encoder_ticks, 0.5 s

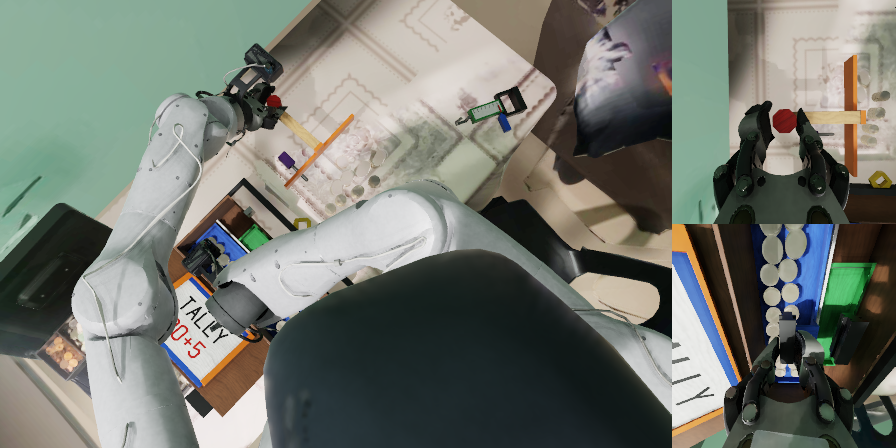R joints 0 -117 -41 -68 64 46 14, 278 189 67, 17 14 -98, 48 -88 -4, 19. L joints 12 -81 5 -36 20 -31 -21, 607 13 137, 33 -59 -74, -87 -49 0, 30. Camera 190 20 1054, 15 -5 -99, -32 -95 0
2052,721,1576,1271,2779,2576,2207,19,2190,1130,2099,1640,2273,1699,1809,30

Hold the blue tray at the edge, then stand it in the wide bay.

2044,722,1576,1276,2775,2575,2208,36,2190,1130,2099,1640,2273,1699,1809,0
